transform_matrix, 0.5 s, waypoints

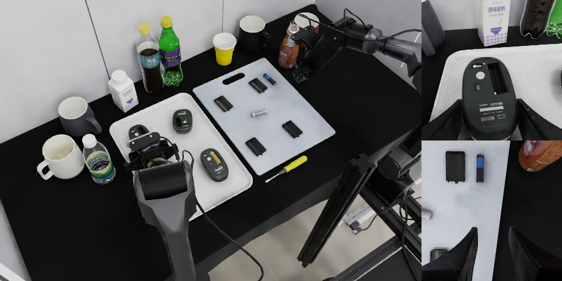R 349 -282 108, 33 3 -94, 9 -100 0, 35. L 423 200 24, 87 -11 -48, -12 -99 1, 58. Camera -196 373 952, 48 -30 -83, -53 -85 0
right matrix: 0.938 0.090 0.334 0.349 0.086 -0.996 0.026 -0.282 0.335 0.004 -0.942 0.108; gripper: 0.035
left matrix: 0.473 -0.122 0.873 0.423 -0.051 -0.992 -0.111 0.200 0.880 0.008 -0.476 0.024; gripper: 0.058

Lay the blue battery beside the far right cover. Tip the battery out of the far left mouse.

right matrix: 0.888 0.365 0.278 0.349 0.357 -0.931 0.081 -0.255 0.289 0.027 -0.957 0.099; gripper: 0.036
left matrix: 0.486 -0.126 0.865 0.422 -0.062 -0.992 -0.110 0.204 0.872 0.000 -0.490 0.021; gripper: 0.084
